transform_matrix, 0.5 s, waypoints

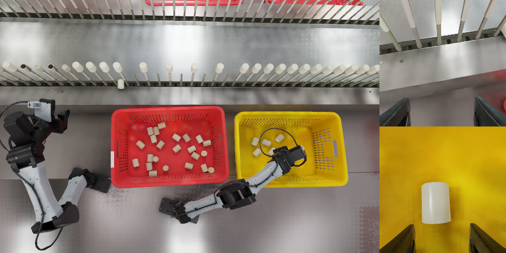R 427 -657 -64, 31 -43 -85, -79 -61 2, 47. L 257 353 191, 75 12 -65, 17 -99 1, 56. Camera 202 -146 1081, 18 0 -98, 32 -95 6
right matrix: 0.524 -0.793 0.311 0.427 -0.668 -0.609 -0.428 -0.657 0.528 0.017 -0.849 -0.064; gripper: 0.047
left matrix: 0.644 0.169 0.746 0.257 0.120 -0.986 0.119 0.353 0.756 0.013 -0.655 0.191; gripper: 0.056

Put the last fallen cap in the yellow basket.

right matrix: 0.562 -0.703 0.436 0.433 -0.572 -0.711 -0.408 -0.611 0.597 -0.020 -0.802 0.046; gripper: 0.046
left matrix: 0.645 0.168 0.746 0.256 0.119 -0.986 0.119 0.353 0.755 0.012 -0.656 0.191
